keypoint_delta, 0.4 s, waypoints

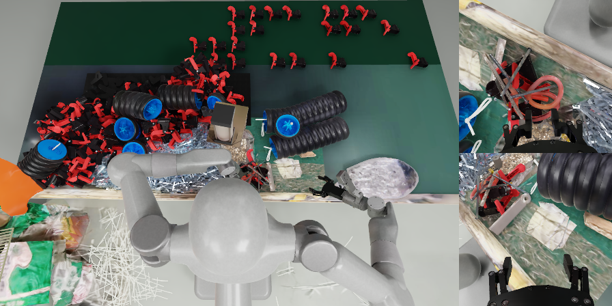R 388 1150 210, -68 56 48, 65 15 74, 71. L 46 1137 242, 32 95 -2, -84 28 -46, 26. Camera 1281, -1 95 30, 100 1 0

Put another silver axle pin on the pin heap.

R500500500500500500500500500 L582489491448504543471514505
